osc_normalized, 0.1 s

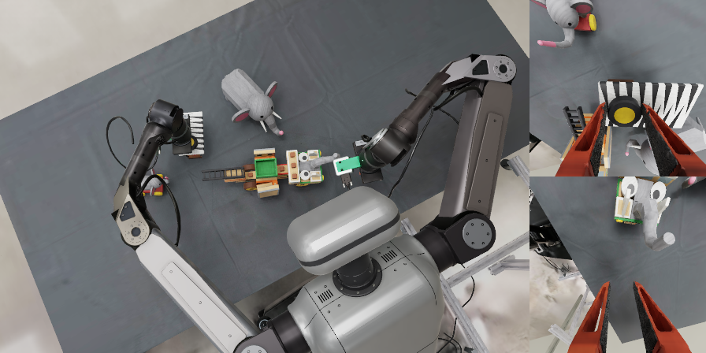R 243 -209 230, 9 0 -100, 95 -30 8, 31. L 558 167 153, 2 -3 -100, 91 -42 3, 44. Camera 151 139 1281, 18 -10 -98, -49 -87 0

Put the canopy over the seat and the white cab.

[0.000, 0.000, 0.000, 0.000, 0.000, 0.000, 0.40, -0.020, -0.022, 0.024, -0.005, -0.005, -0.060, 0.37]
